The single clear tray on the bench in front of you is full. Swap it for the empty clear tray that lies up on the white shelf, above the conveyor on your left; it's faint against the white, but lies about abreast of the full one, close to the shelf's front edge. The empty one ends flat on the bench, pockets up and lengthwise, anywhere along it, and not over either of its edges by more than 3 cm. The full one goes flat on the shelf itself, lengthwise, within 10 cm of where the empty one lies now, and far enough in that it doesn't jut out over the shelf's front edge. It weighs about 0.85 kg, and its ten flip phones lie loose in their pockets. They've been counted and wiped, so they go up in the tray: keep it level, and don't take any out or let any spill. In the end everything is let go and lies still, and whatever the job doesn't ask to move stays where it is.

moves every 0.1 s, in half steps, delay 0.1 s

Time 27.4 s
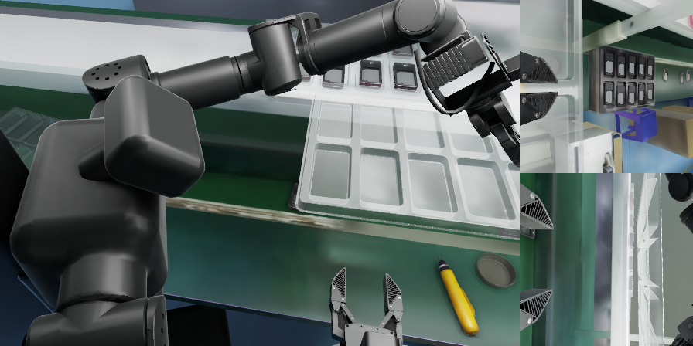C547 R548660339517508598599499483071e475631221 L618626376571570487482499402012e506598414

R506518460 L503636495
R502506482 L503638507
R501504494 L501636506
R500500498 L499636504
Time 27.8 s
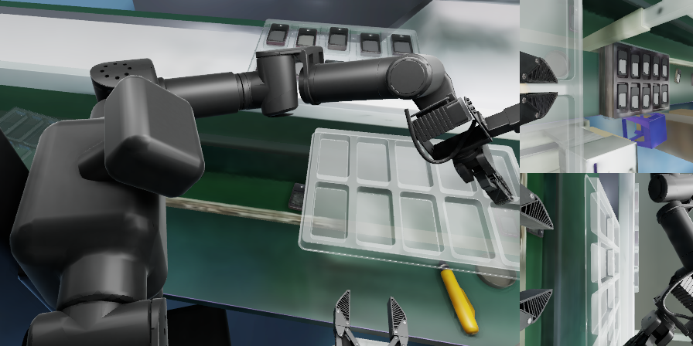C547 R548663332517509598599500483071e474627220 L620652375571570488483500401012e506614417

L499636506
L497636505
L497636505
L496636507
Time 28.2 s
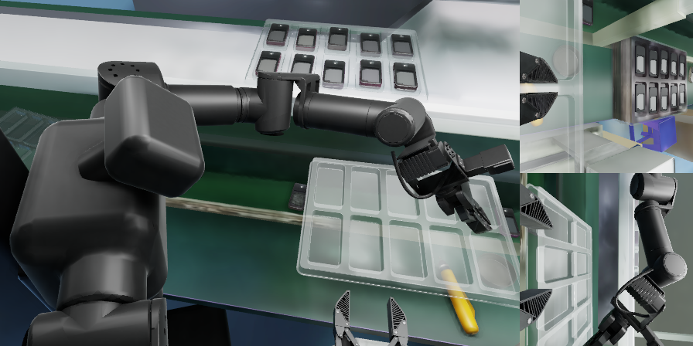C547 R548663331517509598599500483071e474627220 L621678376571570487482500402012e504627419

L496636507
L488634508
L481634512
L463632521
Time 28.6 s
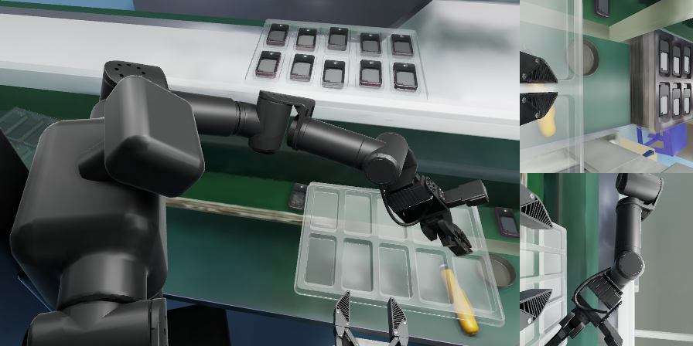C547 R548663331517509598599500483071e474627220 L622701377571570487482500402012e502637416

L448626526
L436618534
L430612534
L446602525
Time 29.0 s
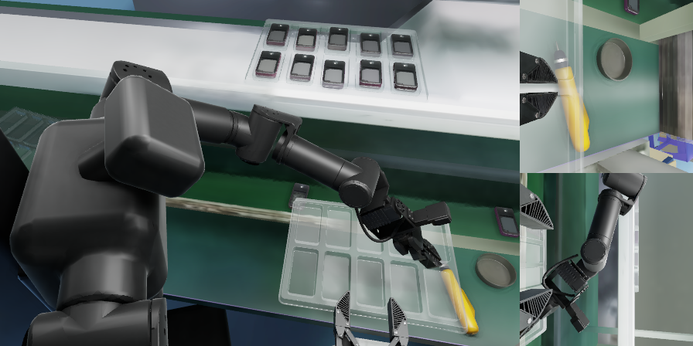C547 R548663331517509598598500483071e474627220 L612728383570570488483500402012e495649419

L462596515
L483570505
L489552502
L498534502
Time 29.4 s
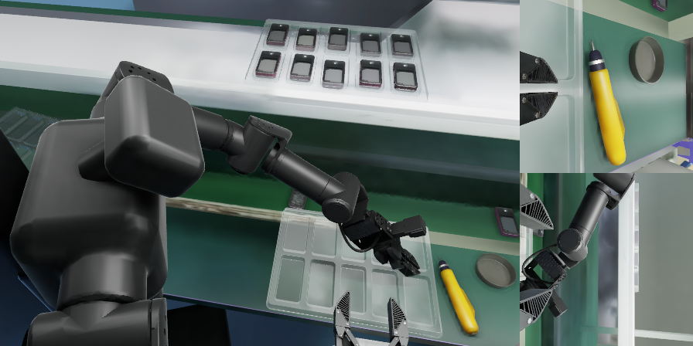C547 R548663331517509598598500483071e474627220 L606744385570570487482500402012e491656417

L496530501
L496518501
L496508501
L498504502
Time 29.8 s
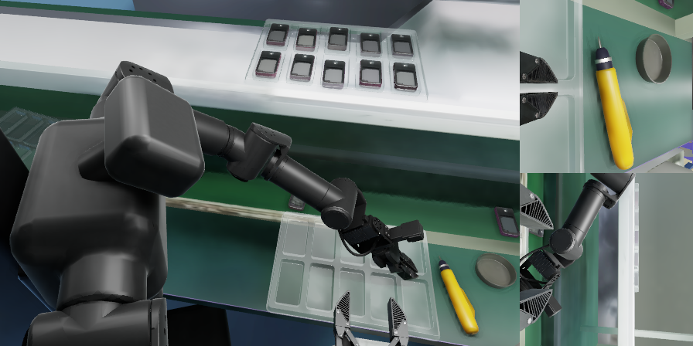C547 R548663331517509598598500483071e474627220 L606748385570570488483500402012e491657413

L498504502
L498504502
L498504502
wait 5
L500500498500500500529
L500500498500500500529
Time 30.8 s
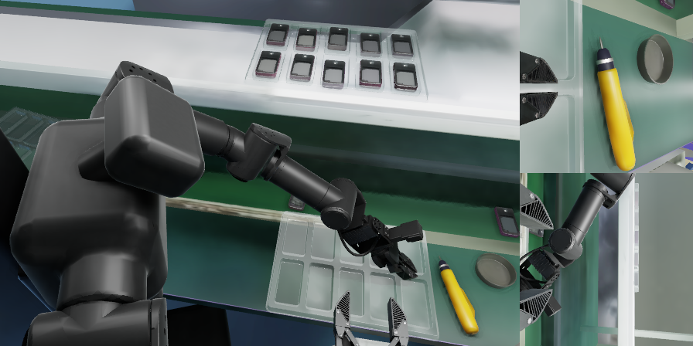C547 R548663331517509598598500483071e474627220 L605748386570571488483500402014e491657413

L500490500500500500524
L500482500500500500509
L506464501
L514444501
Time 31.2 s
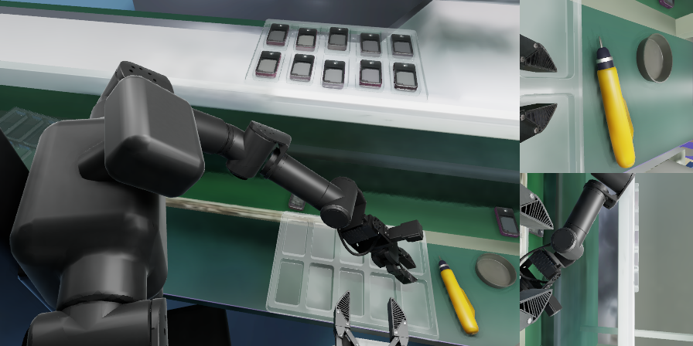C547 R548663331517509598598500483071e474627220 L605747385569571488482500402039e491656415

L525436499
L531438496
L525456497
L519468498
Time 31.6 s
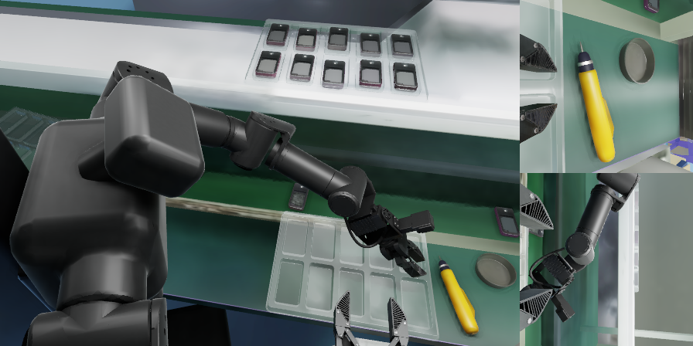C547 R548663331517509598598500483071e474627220 L609736385570571488482500402039e493653419

L507486497
L504492499
L502496498
L502496500
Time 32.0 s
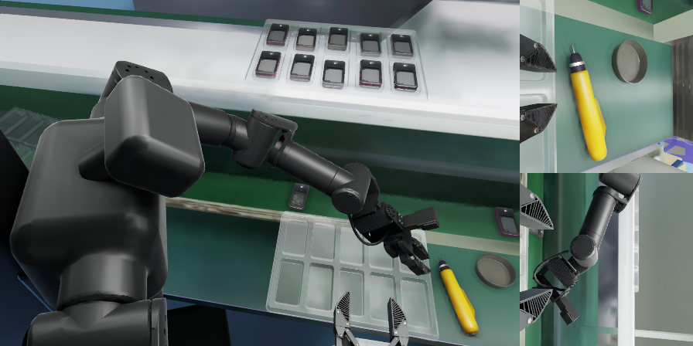C547 R548663331517509598598500483071e474627220 L610734385570571488482500402039e494652419

L502496500
hold
hold
hold
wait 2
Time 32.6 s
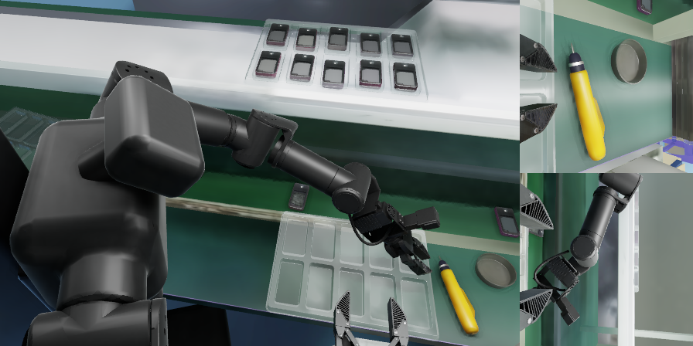C547 R548663331517509598598500483071e474627220 L610733385570571488482500402039e494652419

hold
hold
hold
hold
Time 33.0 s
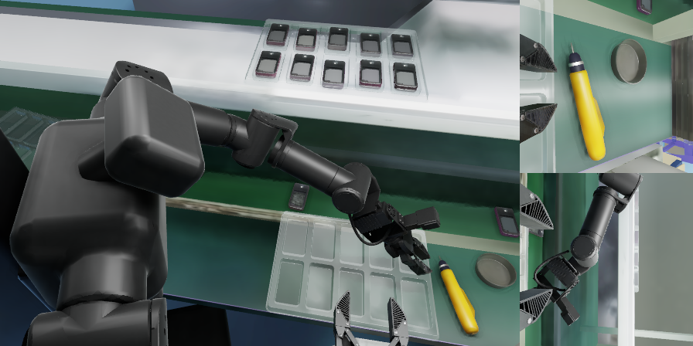C547 R548663331517509598598500483071e474627220 L610733385570571488482500402039e494652419

hold
hold
hold
hold
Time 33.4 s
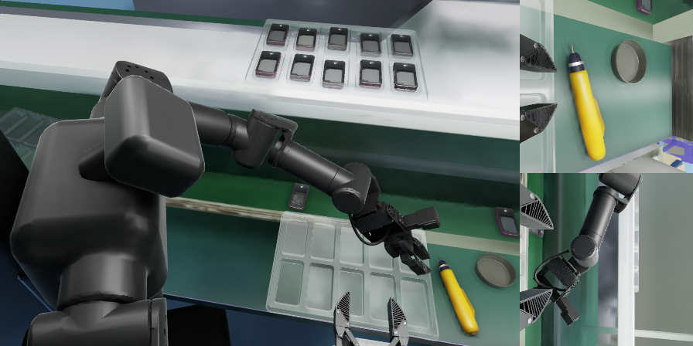C547 R548663331517509598598500483071e474627220 L610733385570571488483500402039e494652419

done
